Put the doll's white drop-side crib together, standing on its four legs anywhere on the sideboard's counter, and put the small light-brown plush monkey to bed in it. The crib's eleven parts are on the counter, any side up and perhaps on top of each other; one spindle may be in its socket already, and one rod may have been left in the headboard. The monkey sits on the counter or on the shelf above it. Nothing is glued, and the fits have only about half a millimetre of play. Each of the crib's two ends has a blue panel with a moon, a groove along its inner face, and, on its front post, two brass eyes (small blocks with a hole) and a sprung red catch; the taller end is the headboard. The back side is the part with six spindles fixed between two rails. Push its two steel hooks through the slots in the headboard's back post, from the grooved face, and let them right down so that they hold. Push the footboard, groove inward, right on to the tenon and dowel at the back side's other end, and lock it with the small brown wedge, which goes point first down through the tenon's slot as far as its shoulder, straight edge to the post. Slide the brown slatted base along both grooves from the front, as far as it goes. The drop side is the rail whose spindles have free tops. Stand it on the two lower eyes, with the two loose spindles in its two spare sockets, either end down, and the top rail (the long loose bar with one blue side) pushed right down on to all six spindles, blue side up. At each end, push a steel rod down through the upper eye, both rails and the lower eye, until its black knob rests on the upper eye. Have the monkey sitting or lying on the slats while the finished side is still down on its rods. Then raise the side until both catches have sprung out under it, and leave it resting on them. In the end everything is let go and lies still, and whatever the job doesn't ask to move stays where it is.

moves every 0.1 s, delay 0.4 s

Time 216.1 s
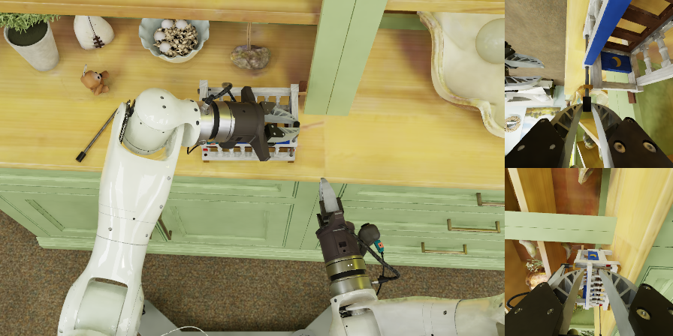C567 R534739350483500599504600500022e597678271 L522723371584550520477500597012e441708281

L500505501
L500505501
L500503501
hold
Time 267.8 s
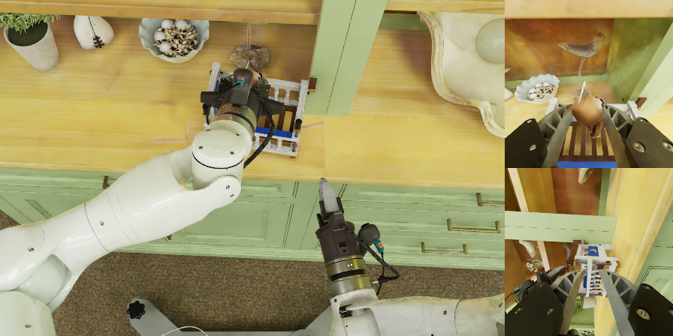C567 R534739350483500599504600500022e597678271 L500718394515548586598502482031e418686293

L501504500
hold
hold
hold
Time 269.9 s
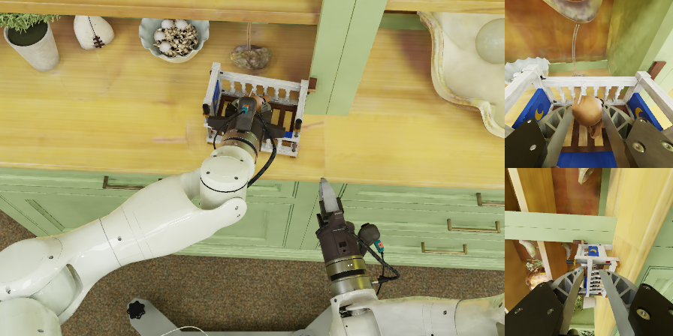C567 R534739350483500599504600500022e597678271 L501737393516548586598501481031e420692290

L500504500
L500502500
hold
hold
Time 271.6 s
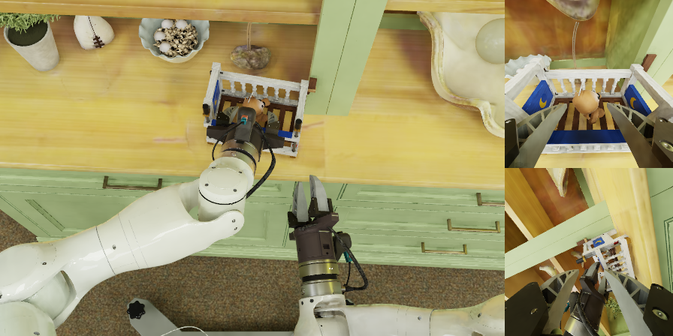C567 R523735350496494600448585503038e590693269 L500735385516548586598501481061e415693288

R474511519499506526500 L469487492500501501500
R475510521499506526500 L470490493500502501500
R477511520499505526500 L466493494500507500500
R481513519499505525500e464522488 L461495495500511500500
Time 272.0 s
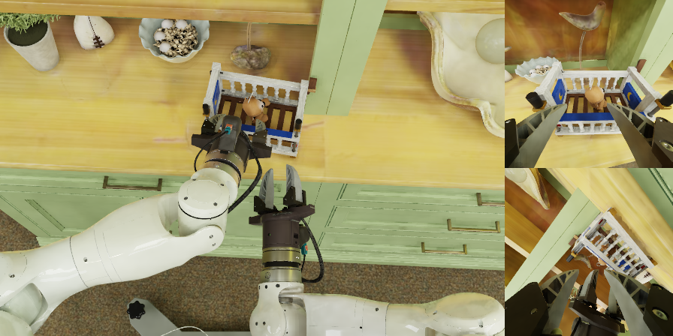C567 R510737357505494600420560508038e576705271 L491729379517549586598501480061e405690283

R488512516499505521500e470520483 L446500498501516501500
R495513512499505519500 L441503498501520501500
R498509510500504514500 L438507500501517503500
R499508507499503510500 L445507501500514503500
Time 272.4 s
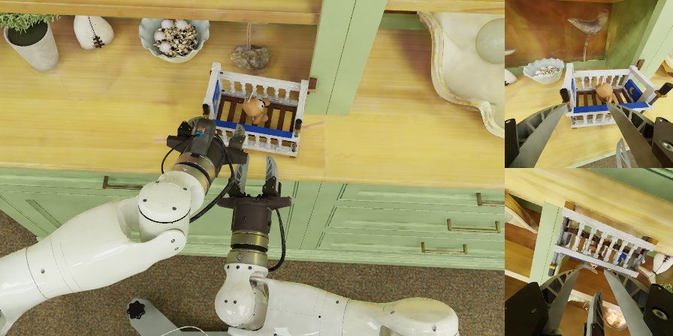C567 R500741366513498599404526513038e562713270 L481726376527549583595500469061e392683274

R500507504499502507500e491508489 L462504500500511501500
R500505503500501505500e492509487 L470502502500507501500
R501505501499501503500 L480503500500506501500
R502502501 L483502501500504501500
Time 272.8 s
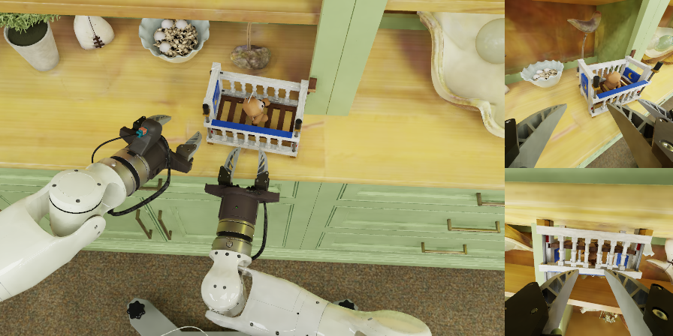C567 R498744370518502598402505518038e553718266 L463728374550548572582501442061e379673262

L489501501
Re498503495 L495500501
Re498503495
R500501498
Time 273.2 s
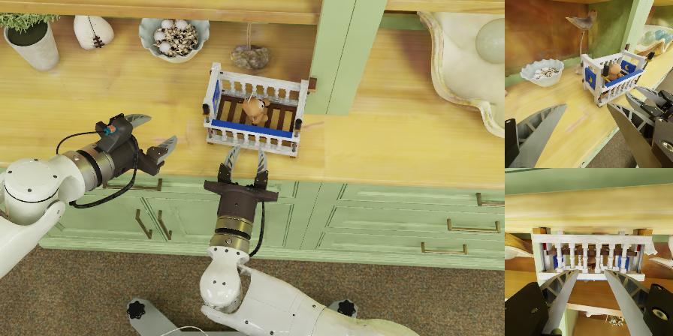C567 R498745371519503598402500519038e551720263 L455729374557549566576501435061e377670259

R499500499
hold
hold
hold
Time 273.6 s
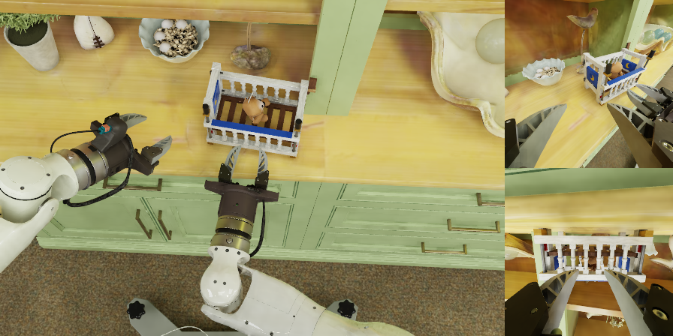C567 R499745371519503598402500519038e551720262 L454729374557549566576501435061e376670258

hold
hold
hold
R501499507
R502499513
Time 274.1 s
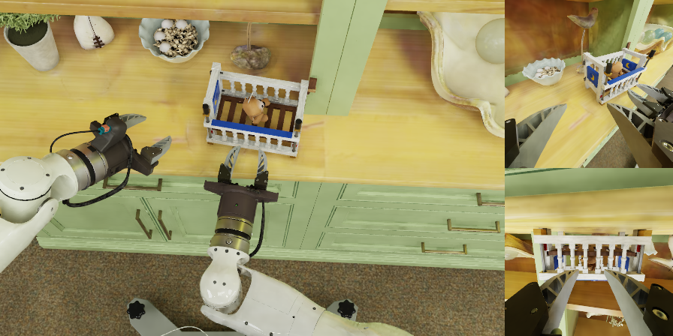C567 R498746371519503598402500519038e551720263 L453729374556549567576501435061e376670258

R503497515
R502497513502500500500
R501498508e495501498
R502498506e496502497
R502501505
R502501505
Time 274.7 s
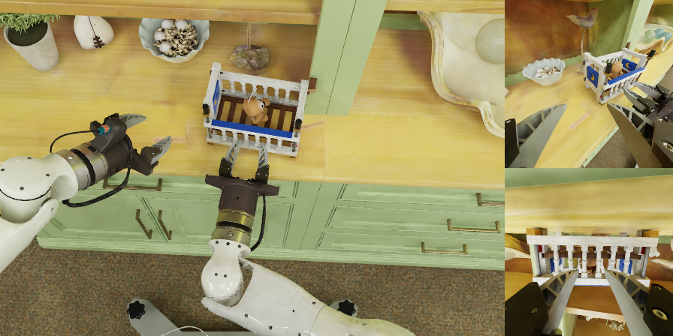C567 R499746375519503598402500519038e550720264 L454729374556549566576501435061e376670258

R501499506
R502498507
R502498507
R501498505
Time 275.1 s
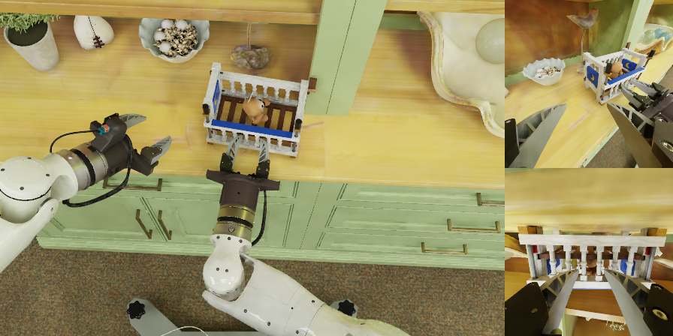C567 R499746377519502598402501519038e549720263 L454729374556549566576501435061e376670258

R500498503
R500498502
R501498501500500501462
R501498501500500501462
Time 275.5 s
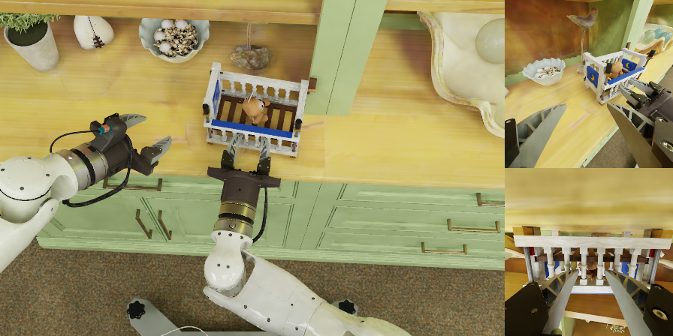C567 R500746379519502598402501519038e548720264 L454729374556549566576501435061e376670258

R500498501500500501471
R500498501500500500471
R500498501500500500471
hold
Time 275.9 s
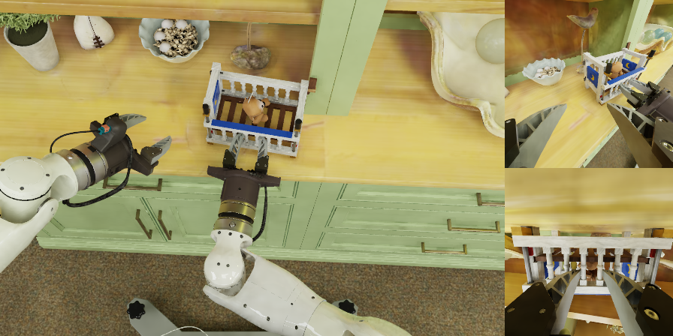C567 R500746379519503598402500519030e548720264 L454729374556549566576501435061e376670258

hold
hold
hold
hold
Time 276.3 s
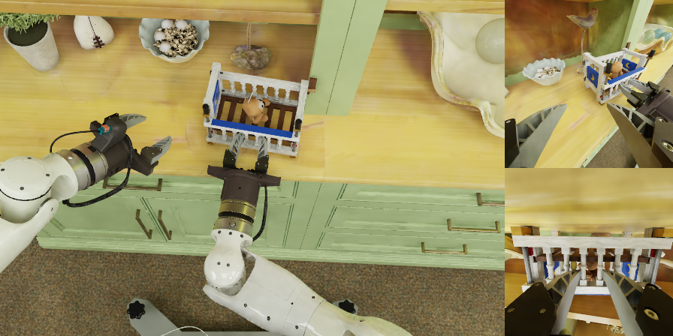C567 R500745379519503598402500519030e549719264 L454729374556549566576501435061e376670258

hold
R500494500
R500488500
R500485500
R500486500
R501490500
R501493500
R501495500
R501495500
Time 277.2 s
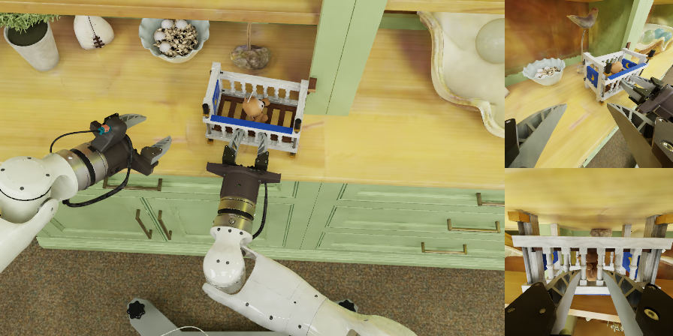C567 R500740379519503598402500519030e550719265 L454729374556549566576501435061e376670258

R501498500
Re497502496
Re497503496
hold
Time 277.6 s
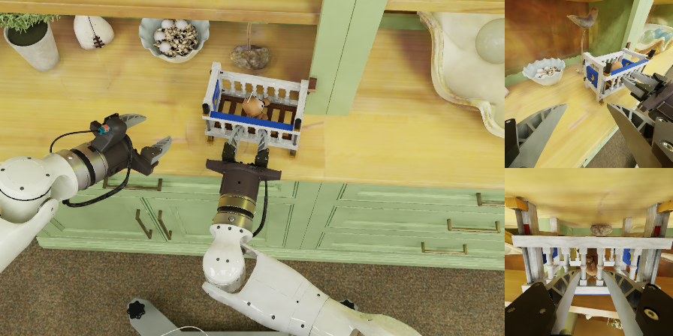C567 R500738379518503598402500518030e551719265 L454729374556549566576501435061e376670258

hold
hold
R500501500
R500502500
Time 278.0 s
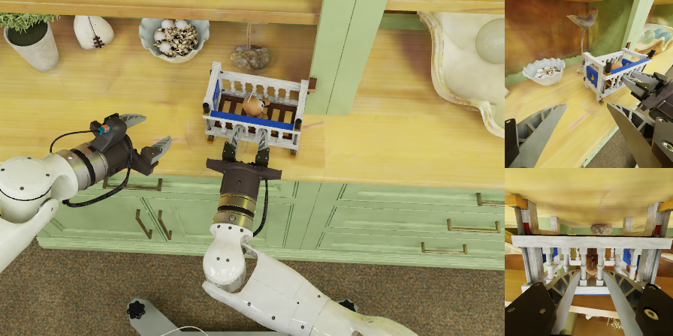C567 R500738380518503598402500518030e551719264 L454729374556549566576501435061e376670258

R500503500
R500504500
R500504499
R500503499
R500503499499500500514
R500503499499500500510
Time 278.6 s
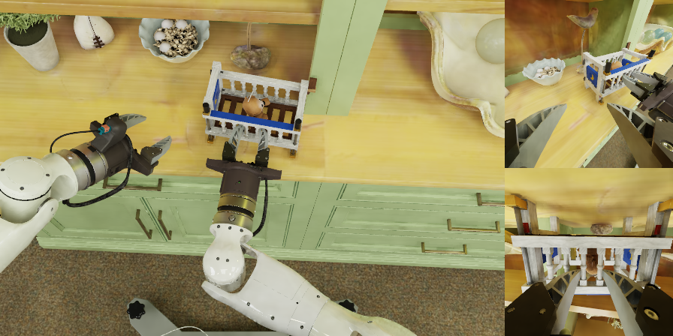C567 R500738380519502598402500519030e551719264 L454729374556549566576501435061e376670258

R500503499500500500508
R500503499
R500503499
R500502500
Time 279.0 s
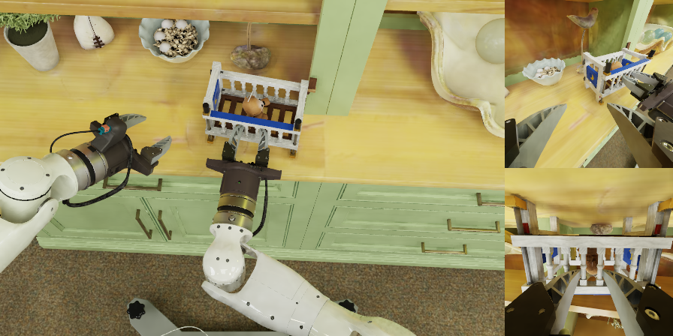C567 R500738380519502598402500519038e550719264 L454729374556549566576501435061e376670258

R500502500
hold
R498501490
R496500481
R496499485
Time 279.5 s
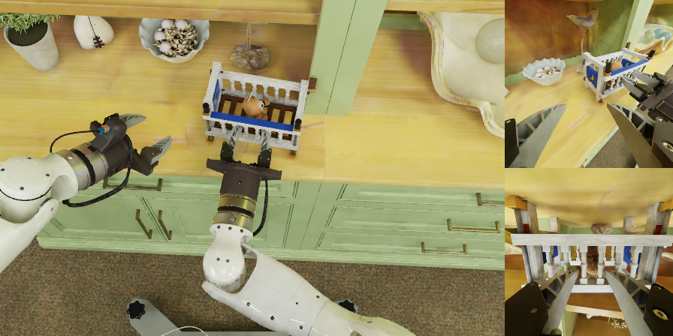C567 R500738380519502598402500519038e550720264 L454729374556549566576501435061e376670258

R497498488
R498497487e499505488
R496499486e498506487
R497500489
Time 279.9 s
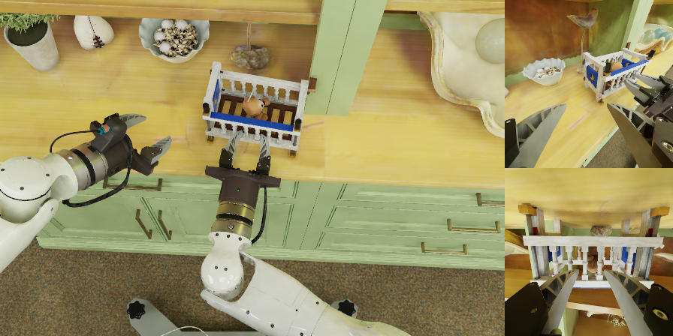C567 R499739375519503598402500519038e551721261 L454729374556549566576501435061e376670258

R498498492
R498498493
R498498494
R498498495
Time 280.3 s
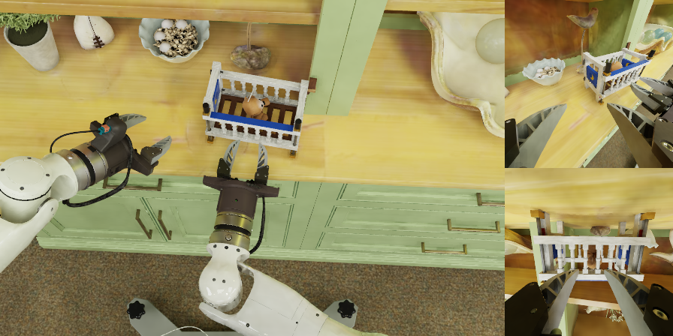C567 R498739370519502598402500519038e551722258 L454729374556549566576501435061e376670258

R498498495
R499499495
R499499496
R499498498e498502494
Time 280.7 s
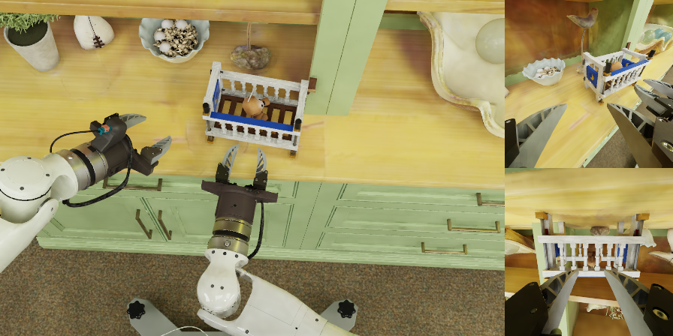C567 R498738368519502598402500519038e552723257 L454729374556549566576501435061e376670258

R499498499e498502495
hold
R500498500
R500498500
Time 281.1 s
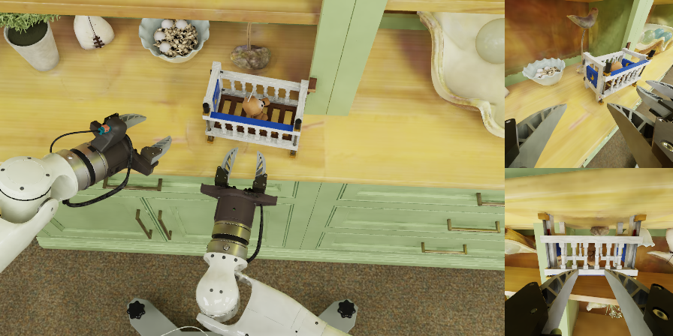C567 R497738366519502598402500519038e552723256 L454729374556549566576501435061e376670258

hold
hold
hold
hold
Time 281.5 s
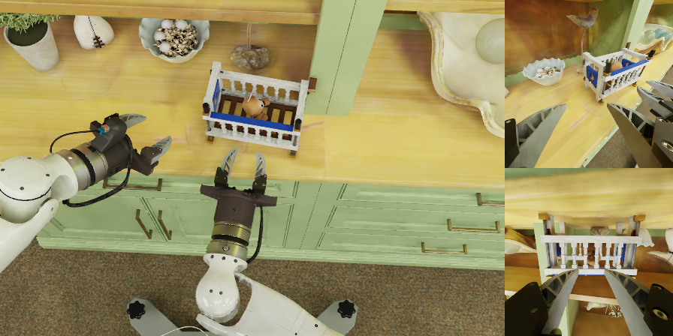C567 R497738366519502598402500519038e551723255 L454729374556549566576501435061e376670258

hold
hold
hold
hold
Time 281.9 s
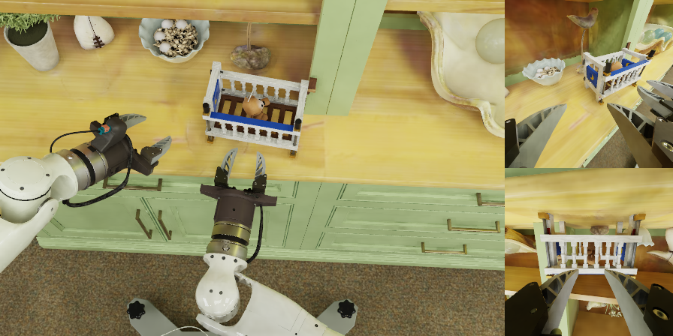C567 R497738366519502598402500519038e551723255 L454729374556549566576501435061e376670258

hold
hold
hold
hold
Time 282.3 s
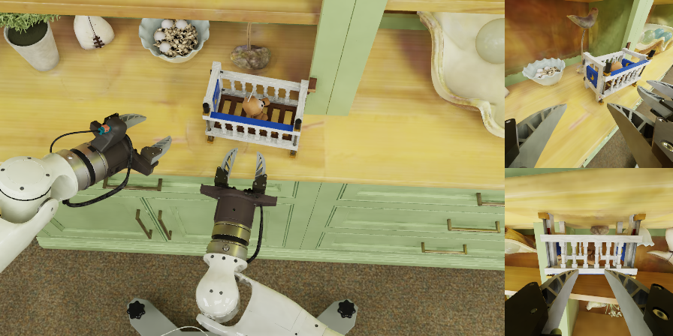C567 R497738366519502598402500519038e551723255 L454729374556549566576501435061e376670258

hold
hold
hold
hold
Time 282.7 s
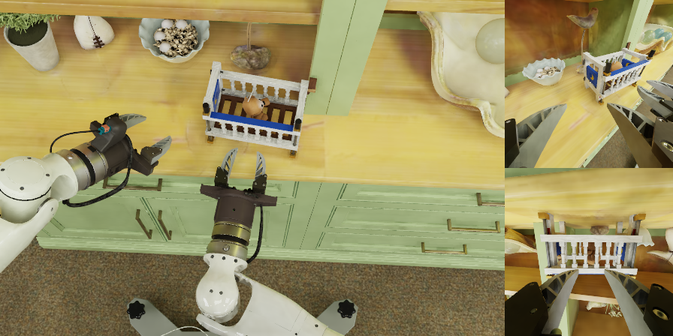C567 R497738366519502598402500519038e551723255 L454729374556549566576501435061e376670258

done
